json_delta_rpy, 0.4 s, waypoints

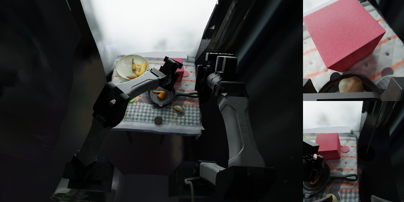R 341 -252 225, 75 0 -66, 0 -100 0, 73. L 456 -93 44, 60 -25 -76, -45 -89 -6, 40. Camera -102 -26 849, 49 1 -87, 5 -100 2

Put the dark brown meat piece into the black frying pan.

{"right": {"position": {"x": -14.5, "y": 5.8, "z": -63.7}, "rotation": {"roll": -0.1, "pitch": -1.6, "yaw": 23.4}, "grip": 0.99}, "left": {"position": {"x": -3.8, "y": 6.2, "z": -12.9}, "rotation": {"roll": 0.2, "pitch": 0.4, "yaw": -0.4}, "grip": 0.00}}
